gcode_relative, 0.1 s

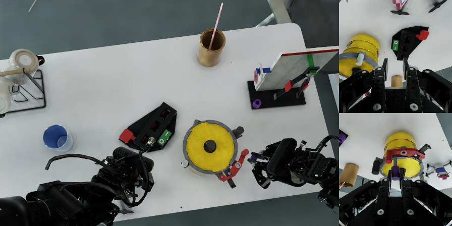R 301 -231 227, 36 40 -84, -74 67 -1, 18. L 326 80 235, 34 -26 -91, 61 80 0, 29. Camera 184 16 1219, 27 -4 -96, -14 -99 0

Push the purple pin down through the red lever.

T1 G91 G1 X-0.2 Y3.9 Z-1.6 A0.1 B-0.2 C0.9 S0.0
T2 G91 G1 X0.0 Y0.0 Z0.0 A0.0 B0.0 C0.0 S30.5
